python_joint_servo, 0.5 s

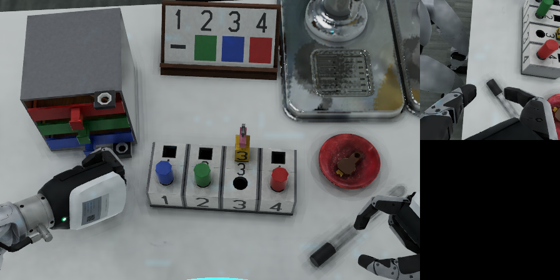R joints 48 -76 -9 -8 0 -33 -9, 218 -186 130, 2 69 -72, 99 6 9, 34, tips 11 108 170, 8 163 177, -1 112 105, -22 117 102, -41 128 102. L joints -29 58 -65 39 107 21 50, 371 215 27, 71 25 -66, 16 -97 -19, 30, tips 14 110 163, 20 162 176, 17 111 102, 38 117 97, 57 126 94. Camera -18 -4 843, 48 3 -88, 2 -100 -3
right.servo_j([0.842, -1.321, -0.151, -0.139, 0.006, -0.582, -0.153])
right.gripper.move(0.034)
right.move_thumb(0.011, 0.108, 0.170)
right.move_index(0.008, 0.163, 0.177)
right.move_middle(-0.001, 0.112, 0.105)
right.move_ring(-0.022, 0.117, 0.102)
right.move_little(-0.041, 0.128, 0.102)
left.servo_j([-0.509, 1.013, -1.134, 0.683, 1.863, 0.365, 0.865])
left.gripper.move(0.030)
left.move_thumb(0.014, 0.110, 0.163)
left.move_index(0.020, 0.162, 0.176)
left.move_middle(0.017, 0.111, 0.102)
left.move_ring(0.038, 0.117, 0.097)
left.move_little(0.057, 0.126, 0.094)

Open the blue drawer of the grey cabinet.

right.gripper.move(0.037)
right.move_index(0.008, 0.162, 0.177)
left.servo_j([-0.511, 1.025, -1.120, 0.682, 1.846, 0.371, 0.849])
left.gripper.move(0.037)
left.move_thumb(0.014, 0.111, 0.163)
left.move_index(0.020, 0.161, 0.176)
left.move_little(0.057, 0.126, 0.093)
